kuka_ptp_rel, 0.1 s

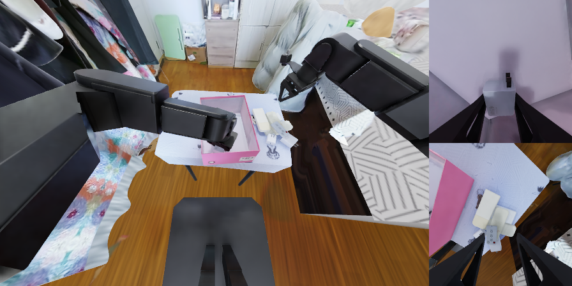R joints -60 46 58 -90 -69 -4 88, 610 -259 154, 16 10 -98, 54 -84 0, 56. L joints 69 -12 -103 104 94 68 -60, 456 -4 24, 0 -1 -100, -45 -89 1, 45. Torso joints 120. Base. Camera 220 24 472, 49 0 -87, 0 -100 0

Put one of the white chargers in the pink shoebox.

R: GRIP(56.2)
L: PTP_REL {A1 -0.03, A2 0.02, A3 -0.07, A4 -0.08, A5 -0.05, A6 0.00, A7 0.01}
L: GRIP(0.6)
